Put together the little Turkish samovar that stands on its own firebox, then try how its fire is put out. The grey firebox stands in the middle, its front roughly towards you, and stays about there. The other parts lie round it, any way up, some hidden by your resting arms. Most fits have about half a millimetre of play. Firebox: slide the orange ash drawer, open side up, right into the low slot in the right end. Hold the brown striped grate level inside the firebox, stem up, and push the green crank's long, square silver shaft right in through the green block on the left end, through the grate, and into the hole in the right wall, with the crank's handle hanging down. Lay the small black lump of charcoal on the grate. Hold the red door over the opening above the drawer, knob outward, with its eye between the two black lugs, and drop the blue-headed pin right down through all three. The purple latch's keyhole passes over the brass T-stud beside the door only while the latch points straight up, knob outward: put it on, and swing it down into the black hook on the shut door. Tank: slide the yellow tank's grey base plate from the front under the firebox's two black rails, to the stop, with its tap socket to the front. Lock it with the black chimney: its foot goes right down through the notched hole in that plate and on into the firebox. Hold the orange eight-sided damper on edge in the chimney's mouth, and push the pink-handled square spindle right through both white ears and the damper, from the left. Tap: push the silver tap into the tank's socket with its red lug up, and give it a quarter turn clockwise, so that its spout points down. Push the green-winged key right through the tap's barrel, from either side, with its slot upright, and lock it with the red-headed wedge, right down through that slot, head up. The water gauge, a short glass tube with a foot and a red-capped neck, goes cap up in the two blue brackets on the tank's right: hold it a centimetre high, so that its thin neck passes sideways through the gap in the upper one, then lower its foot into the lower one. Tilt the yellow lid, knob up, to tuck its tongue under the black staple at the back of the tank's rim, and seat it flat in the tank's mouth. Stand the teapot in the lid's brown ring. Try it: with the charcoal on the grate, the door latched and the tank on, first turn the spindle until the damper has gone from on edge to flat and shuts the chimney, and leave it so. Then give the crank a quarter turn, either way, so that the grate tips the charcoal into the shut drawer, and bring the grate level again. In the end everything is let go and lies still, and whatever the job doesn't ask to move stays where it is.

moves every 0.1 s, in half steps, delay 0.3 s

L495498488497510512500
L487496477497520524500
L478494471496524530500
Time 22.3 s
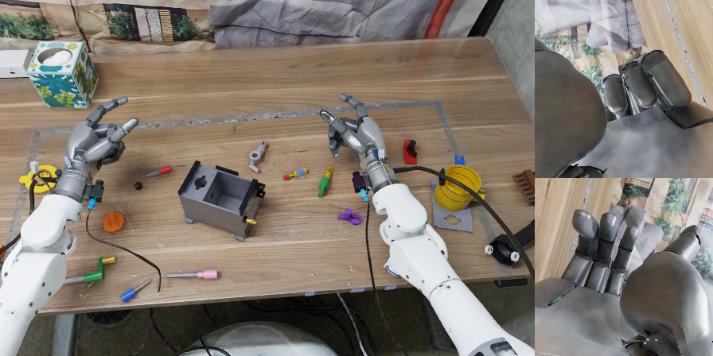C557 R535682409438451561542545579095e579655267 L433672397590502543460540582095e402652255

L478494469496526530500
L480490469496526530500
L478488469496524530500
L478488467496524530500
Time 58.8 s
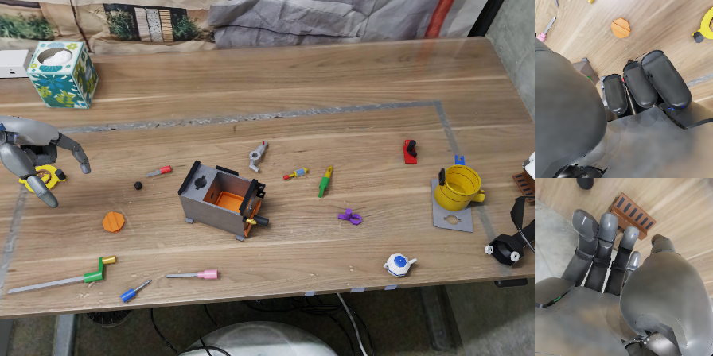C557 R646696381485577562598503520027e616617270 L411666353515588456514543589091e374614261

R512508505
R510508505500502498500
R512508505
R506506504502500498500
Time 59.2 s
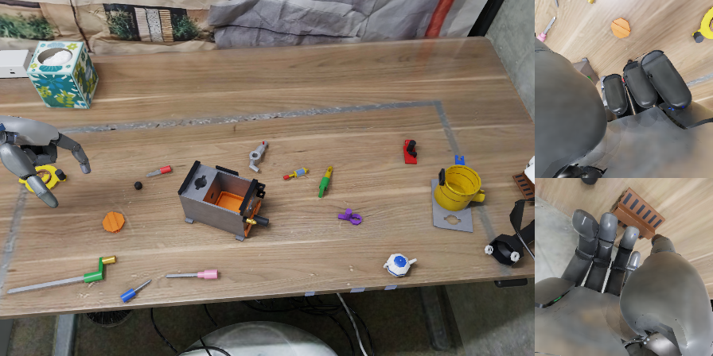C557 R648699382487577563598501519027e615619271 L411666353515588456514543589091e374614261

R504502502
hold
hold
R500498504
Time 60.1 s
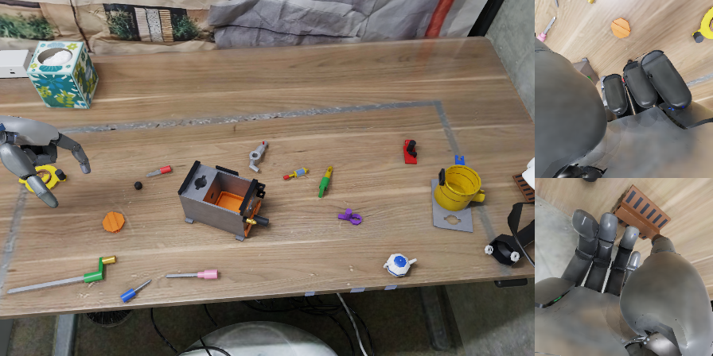C557 R650700382488577563598500518027e614620271 L411666353515588456514543589091e374614261

R496532506
R496526506
R500520506
R498516506
R498516506
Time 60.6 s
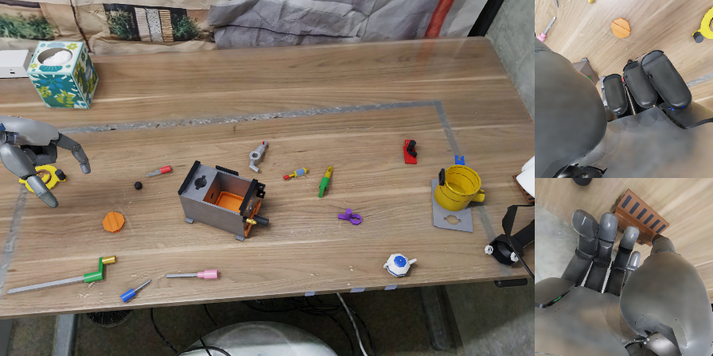C557 R650704383488576563598500519027e612622272 L411666353515588456514543589091e374614261

R498514506
R498514504
R500512504
R500506504500500500471
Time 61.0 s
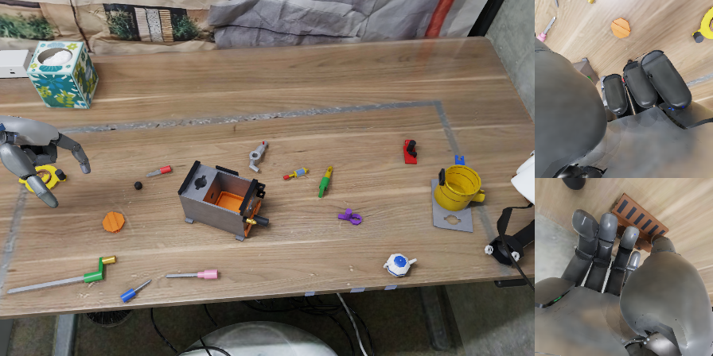C557 R649708384488576563598500518027e611624274 L411666353515588456514543589091e374614261

R500502502500500500471
R500500502500500500491
R498500500500500500491
R498500502500500500491
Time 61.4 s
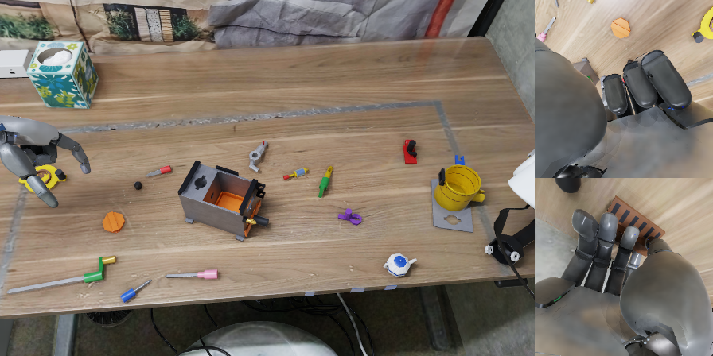C557 R649710385488576563598500518012e610625275 L411666353515588456514543589091e374614261

hold
hold
hold
hold
R502482498 L530496502509498491460
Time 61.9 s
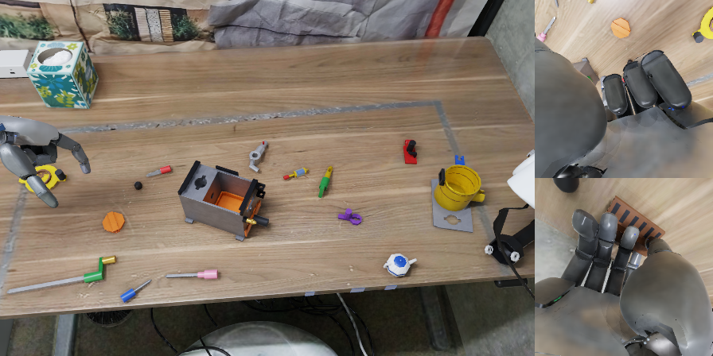C557 R649710385488576563598500518012e610625275 L411666353515588456514543589091e374614261

R500462498 L560494504515494481460
R502458502 L558500496513494483461
R502466502502498506491 L559502494511496485480
R498474500499496514491 L566498496513496483492e508534464
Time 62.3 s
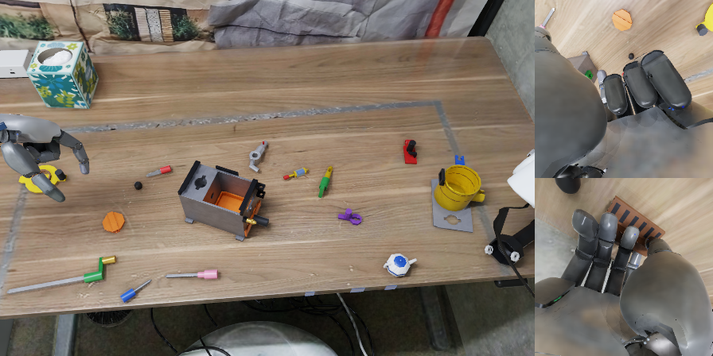C557 R649707385488577563598500518012e611624274 L416665354522590462515536592050e374615259

R504472500499494514491 L572498495513494481500e512542465
R502472500501494518491 L576496495513494481500
R498474500501494522491 L576494497513494483500
R500476498501494522491 L578496497513496483500
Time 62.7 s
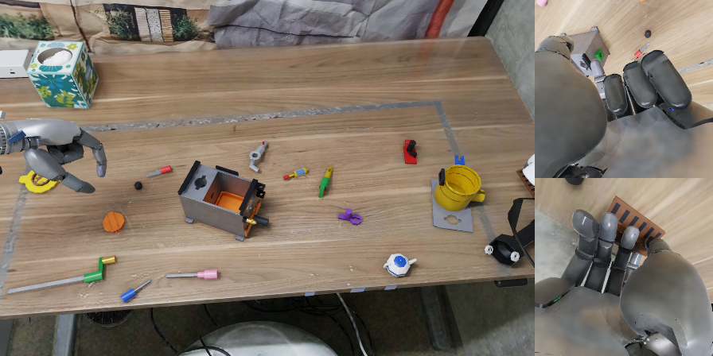C557 R648703385482576563598507520012e613620273 L427664355532590470515526595028e374618253

R506484496499496512491 L549500493509498491500
R502486496499496512491 L548500495507498490500
R488486497499494520491e505494490 L562494500511494487500
R490478497501492522491e505494488 L580494497513496483500
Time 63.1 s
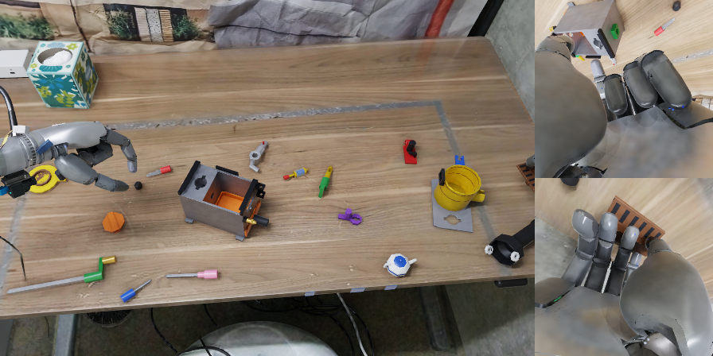C557 R647698385468572561595522525012e616614271 L442663354544588481514515598028e377625247

R498484498501496514491 L553500493507498488500
R492488496501496514491 L550500495507498488500
R482484497501494520491 L562498500511496487500
R482478495501494522491 L580498495511496483500
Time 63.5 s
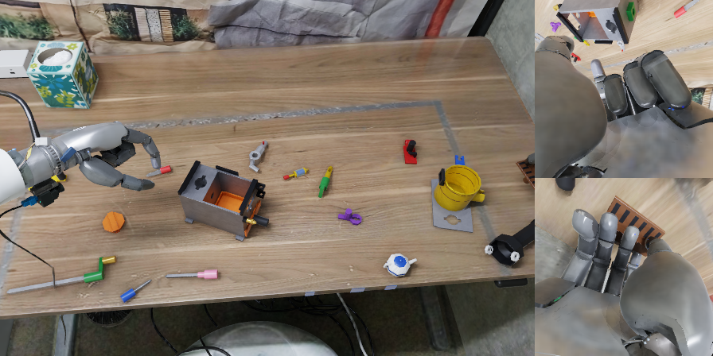C557 R644696385456567559590534529012e617613270 L453662355552585489511506599028e380630244

R494484496501498512491 L553500493505498488500
R490484497501496514491e498510496 L553500493507498488500
R476484495501494520491e496514496 L562496500511494487500
R468480498502494526491 L583498493511496481500
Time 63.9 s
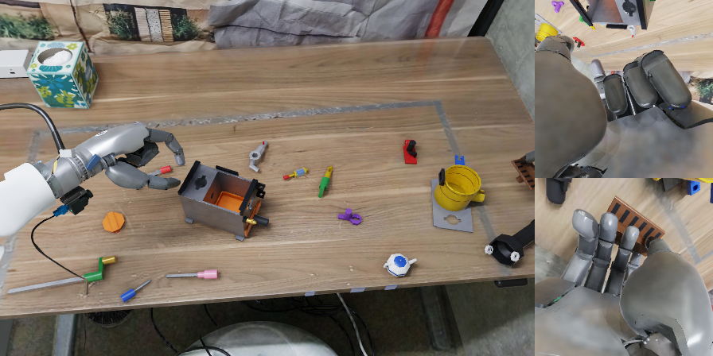C557 R640693384445561558583545532012e618612269 L464661355559580496508498600028e384637242

R482488499501496514491 L553500493507498488500
R480488499501496514491 L552502495507498488500
R464480498503494522491 L564498502513494485500
R460476497504492524491 L580498497513496479500
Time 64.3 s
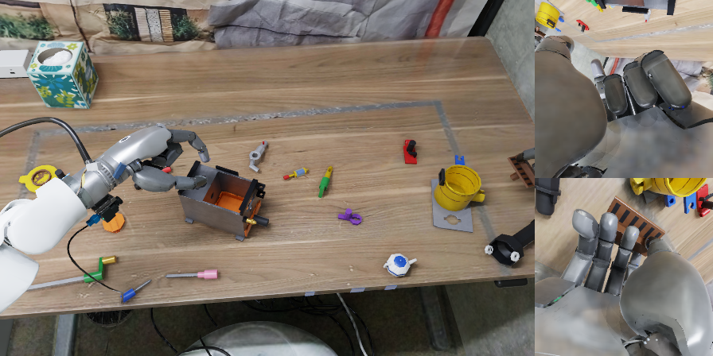C557 R635690383436553555576555535012e618613269 L475660356566575505504490599028e389643241

R458478495504492524491e494518498 L580502497513496477500
R450480491502492528491e492522498 L578506501515494477500
R454482495502494526491 L568506500511496481500
R452478495504494524491 L562508500513496479500
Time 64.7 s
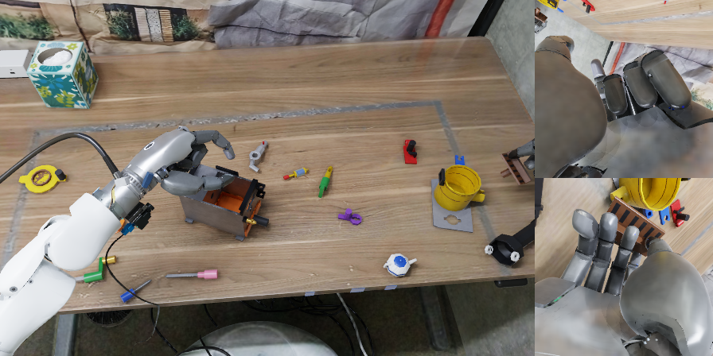C557 R627686382425541552564565540012e617613269 L488659357574565516498479598028e397650240

R440474494506492530491 L560506506517492477500
R454484493505492522491 L546512501511494483500
R456488493505494520491 L544516507507498488500
R442480490504494524491 L547518515507498490500
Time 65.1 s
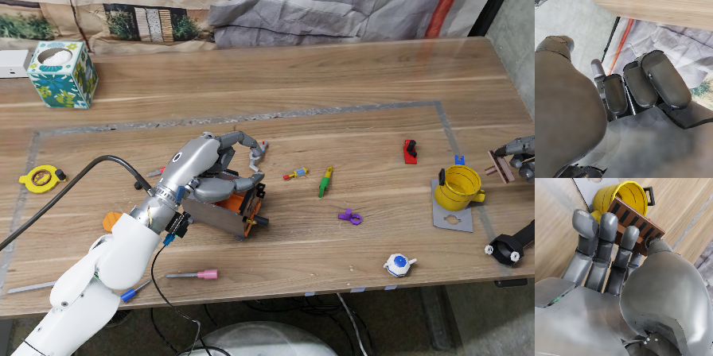C557 R616681381416524549547576545012e616616268 L500659358582551527489468594028e407656241

R444484491505492522491 L545516511504498492500
R442486490505492522491 L526510504
R435482490506492526491 L508502501
R437484490506492524491
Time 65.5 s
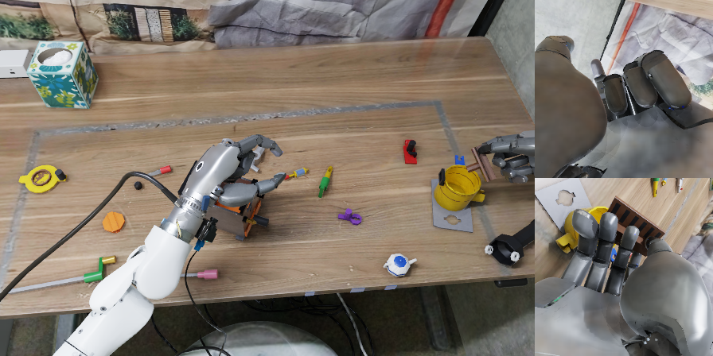C557 R606678379411509545534580549012e615619267 L508662360584544531485464592028e415659243

R437484490507494522491
R433482490508494525491
R433484488509492523491
R433486488508492525491
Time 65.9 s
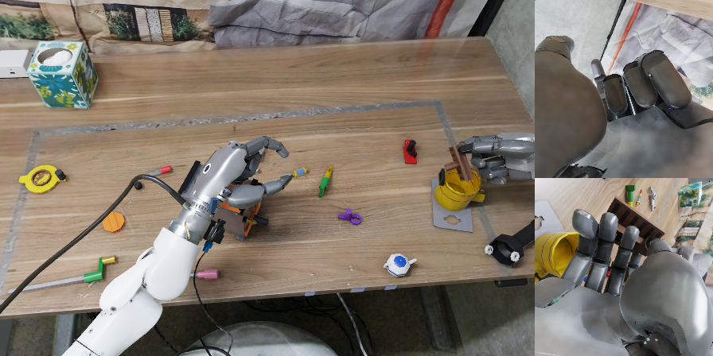C557 R595675378409494542519583553012e614623266 L509663360584544531485464592028e417660244

R429482490508494525491
R431484490509494523491
R433486488511494523491
R429484488510494525491
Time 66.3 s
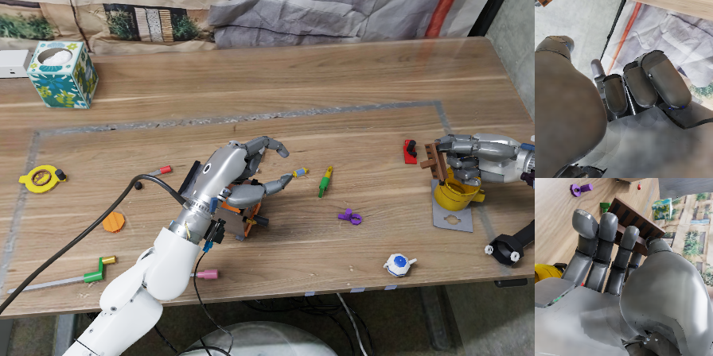C557 R580671376410474536501581559012e611629264 L509662360585543531484464592028e417660244

R427486487510494525491
R427486487513494523491
R427486487513494523491
R427488485511494523491
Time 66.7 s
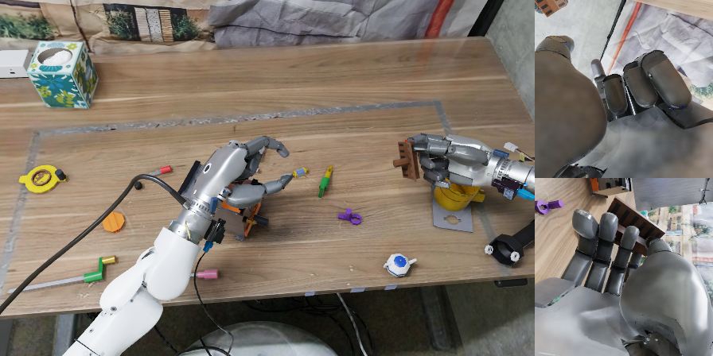C557 R567668375415458531486575564012e607636262 L509662360585543531484464592028e417660244

R425488487512496525491
R423488487514496525491
R427490487515496523491e466528500
R431492488515498523491e464528504
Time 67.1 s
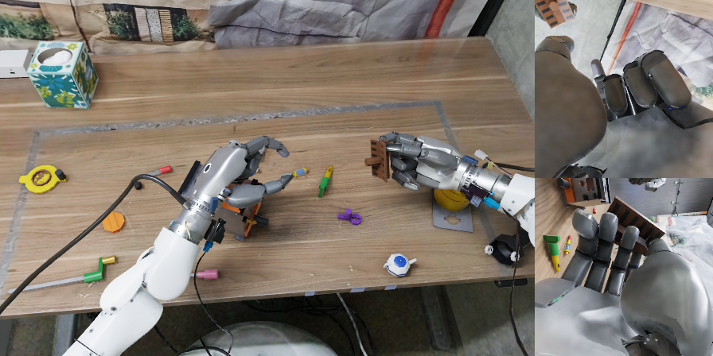C557 R553665373421443524473566570012e600643261 L509662360585543531484464592028e417660244

R437498490515498519491
R440498490513498519491
R462496498509500513491
R470496498507500510491
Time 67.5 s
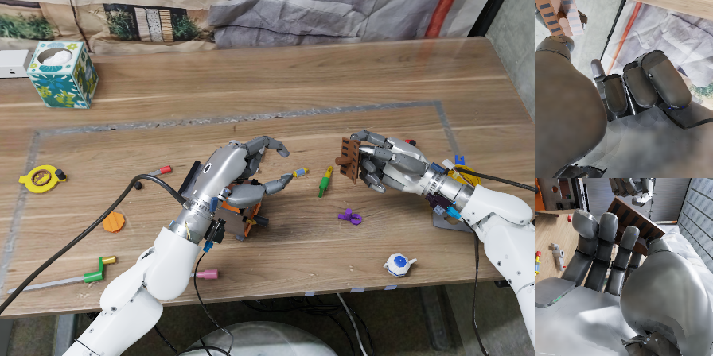C557 R539663370431429516463553576012e593649261 L509662360585543531484464592028e417660244

R474496496509500511491
R472498496507500508491
R478498499506500506491
R482498499506500506491
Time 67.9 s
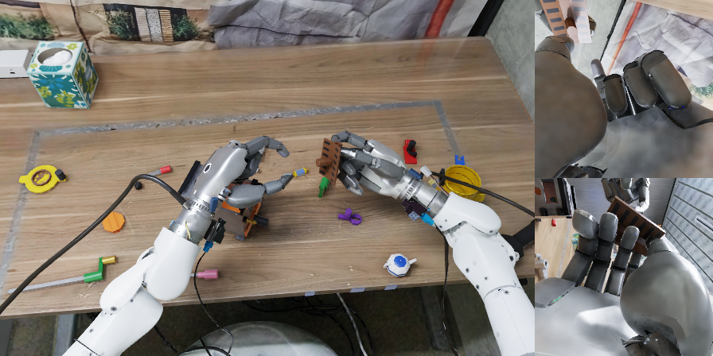C557 R533662370437423511458545579012e586653263 L509662360585543531484464592028e417660244

R484498499506500506491
R484498499506502506491e493500510
R484498499506502506491e495500510
R484504495
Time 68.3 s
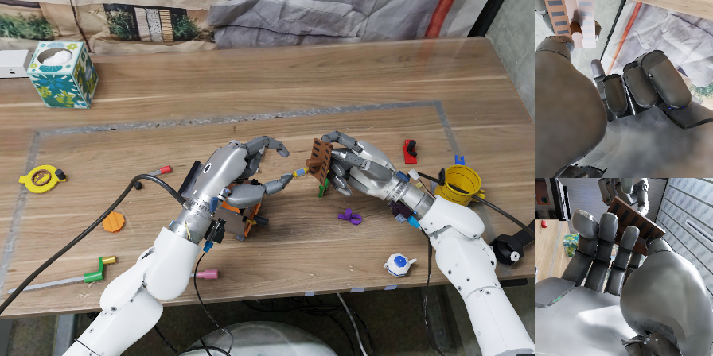C557 R529662369440420508457541580012e582654264 L509662360585543531484464592028e417660244

R492502498
hold
hold
hold
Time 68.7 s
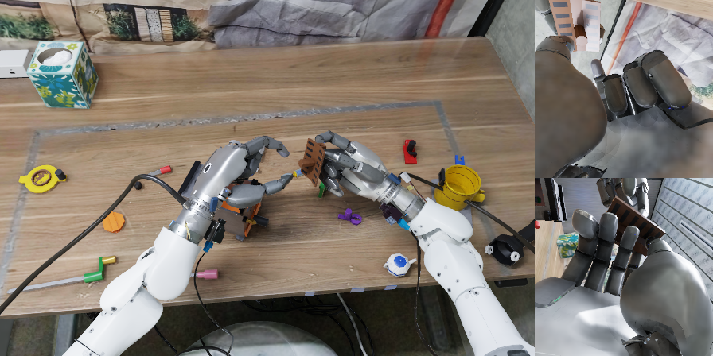C557 R526662369443418507456538582012e581654266 L509662360585543531484464592028e417660244

L514502505500498506500
L525504510499494510500
L522500505500496506500
L518502503
L516510505
L516510505
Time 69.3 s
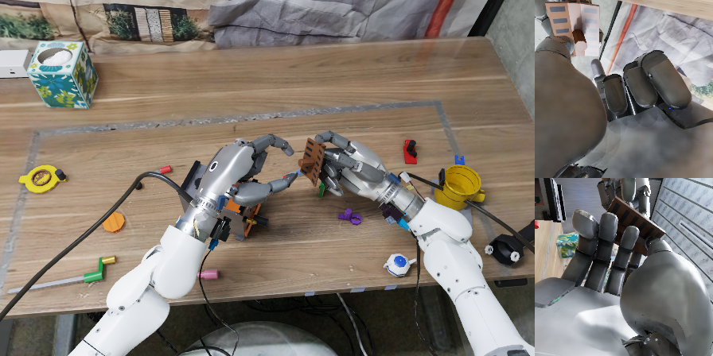C557 R526662369443418506456537582012e581654266 L513662361582547533484463592028e419661245

L510510505
L510508505
L510510505
L510508505
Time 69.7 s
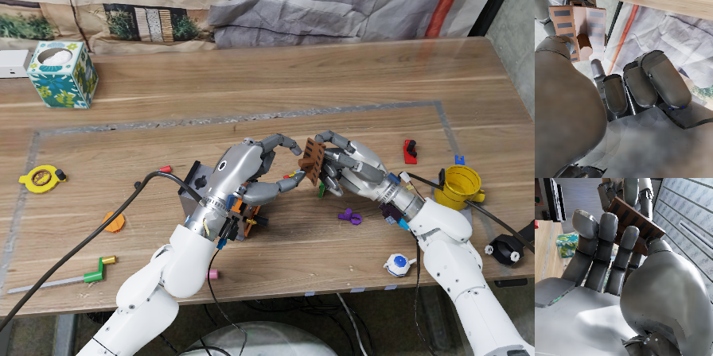C557 R526662369443418506456537582012e581654266 L515664362582547533484463592028e421661246

L508508504
L508506504
L504506502500500500471
L500506502500500500471
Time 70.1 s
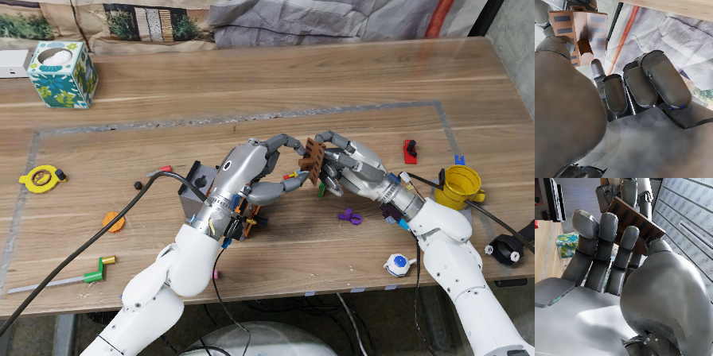C557 R526662369443418506456537582012e581654266 L517664363582547533484463592028e422661247

L500506500498500500492
L500506500498500500492
L500506498498500502492
L500506498
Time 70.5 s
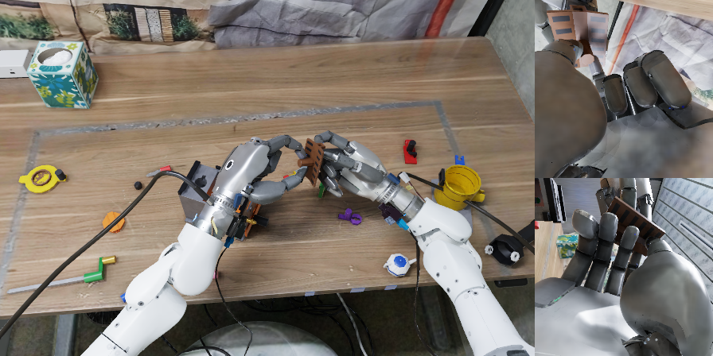C557 R526662369443418506456537582012e581654265 L518665363582547534484463591011e423662247

L500506498
L498506498
L500504498
L500504498
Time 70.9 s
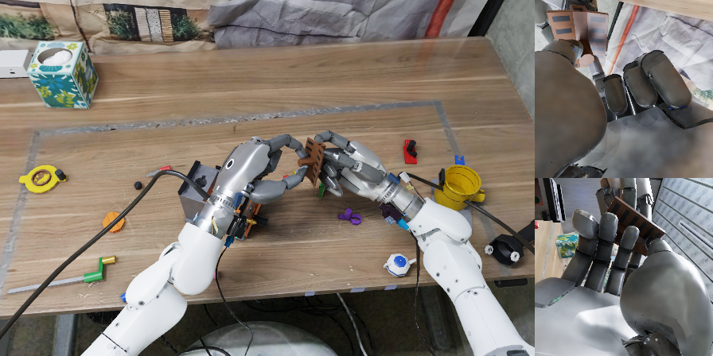C557 R526662369443418506456537582012e581654266 L518664363582547533484463592011e423662247

L500504498
hold
R500500500502500500524
R500500500502500500524
R500498502502500500516
L498494504
L498494504
L500494504
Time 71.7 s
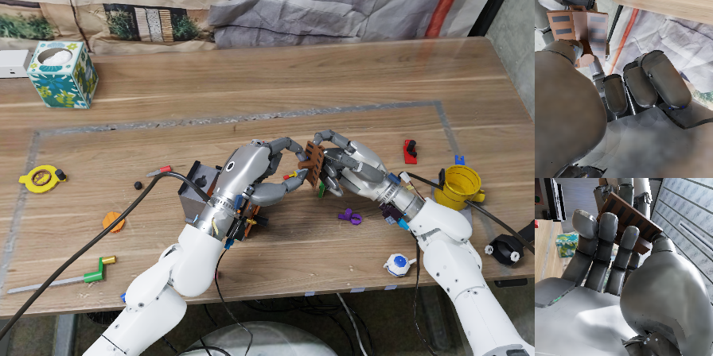C557 R526662369443418506456536582029e581654266 L518666363581548533484464592011e423662247

L500496502
L500496502
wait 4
R518514497
R536528494
R544532499500500496500 L502506494501508514492
R542524501502500492500 L505514488502516528492
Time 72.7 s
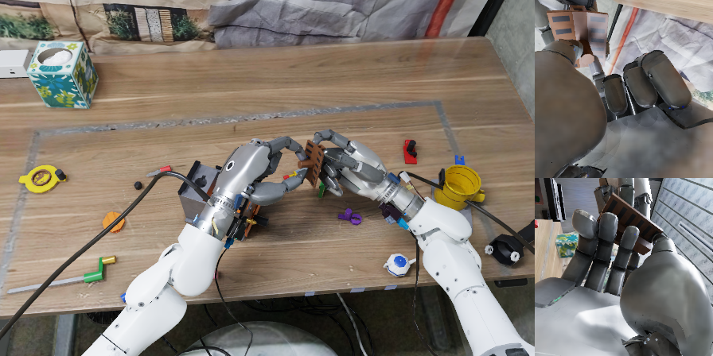C557 R527662369443418505456536582030e581654267 L518665363581548533484464592011e422661247

R530506504511496483500 L503514484504518534492
R522496505518494471500 L505514482504518534492
R518486507520492467500e545466525 L507516478504518534492
R518486505520492467500e547464521 L509516479504518534492
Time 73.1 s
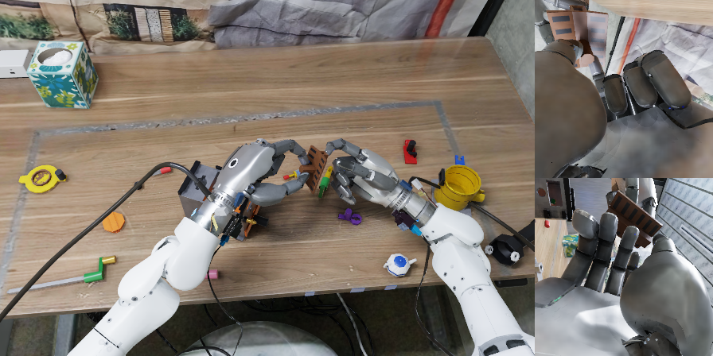C557 R534668367438422501456536582030e582652271 L519668361575560527498462592011e418660250

R512492501520490465500 L509518477504518534492
R512492501520490465500 L510520475504518534492
R516488503522492467500 L510524475504518534492
R518486505522492467500 L512524475504518534492
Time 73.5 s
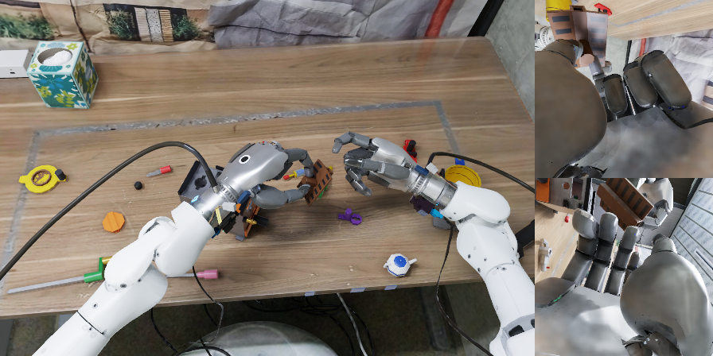C557 R536667367422439487459534585030e589646276 L521673357561577519519462591011e413657255

R518488505520492467500e541458515 L512526475504520534492
R518488505520492467500e543454513 L509528477504520534492
R516496501520490465500 L509532479504518534492
R516496501520490465500 L509534479504518534492
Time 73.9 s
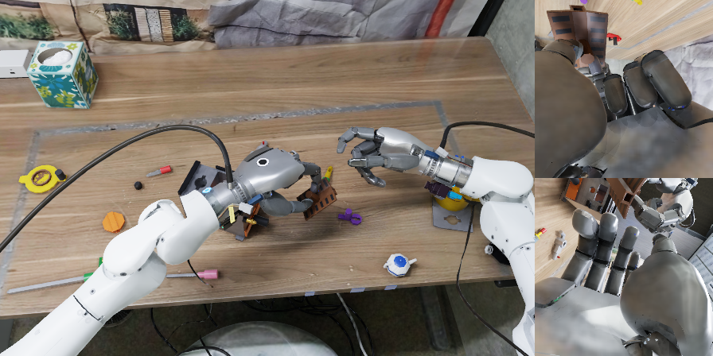C557 R539665368413458476461532587030e594641278 L522678352545588515537467587011e410655260

R518490503520492467500 L511538479502520534492
R518488503522492467500 L511538481502520534492
R516490503522490467500 L509542485504518534492
R516490503520490467500e532450506 L509546487504518534492
